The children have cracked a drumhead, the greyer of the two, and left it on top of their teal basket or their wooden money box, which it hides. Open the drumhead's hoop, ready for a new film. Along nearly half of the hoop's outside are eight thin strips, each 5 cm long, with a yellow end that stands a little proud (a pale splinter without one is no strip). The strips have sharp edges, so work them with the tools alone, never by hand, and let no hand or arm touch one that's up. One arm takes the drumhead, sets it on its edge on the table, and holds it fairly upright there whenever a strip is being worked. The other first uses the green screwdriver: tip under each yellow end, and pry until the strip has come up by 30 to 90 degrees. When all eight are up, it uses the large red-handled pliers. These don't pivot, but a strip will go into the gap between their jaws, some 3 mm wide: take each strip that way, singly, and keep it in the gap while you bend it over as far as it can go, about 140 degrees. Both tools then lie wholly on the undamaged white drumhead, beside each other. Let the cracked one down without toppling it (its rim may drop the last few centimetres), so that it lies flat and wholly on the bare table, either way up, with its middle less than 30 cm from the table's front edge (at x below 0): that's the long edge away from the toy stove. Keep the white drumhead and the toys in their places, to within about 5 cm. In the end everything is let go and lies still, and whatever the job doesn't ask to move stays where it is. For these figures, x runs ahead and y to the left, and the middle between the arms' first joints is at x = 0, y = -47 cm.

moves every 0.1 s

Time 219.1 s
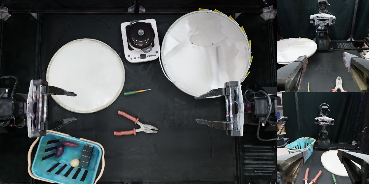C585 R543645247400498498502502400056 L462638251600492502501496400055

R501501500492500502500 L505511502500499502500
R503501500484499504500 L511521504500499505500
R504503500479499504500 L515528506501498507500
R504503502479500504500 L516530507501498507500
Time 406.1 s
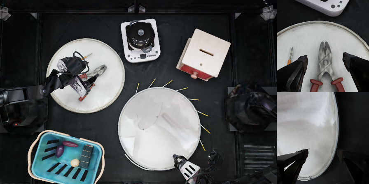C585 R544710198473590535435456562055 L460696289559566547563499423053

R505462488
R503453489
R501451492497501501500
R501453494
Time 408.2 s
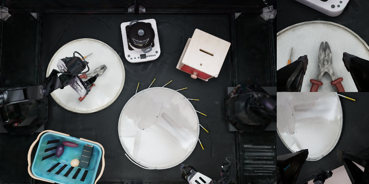C585 R545690195472590533435457563055 L460696289559566547563499423053

hold
hold
hold
hold
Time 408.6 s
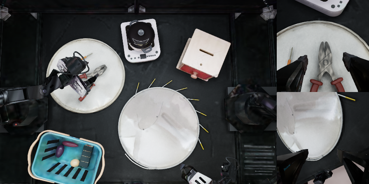C585 R545690195472590533435457563055 L460696289559566547563499423053

done
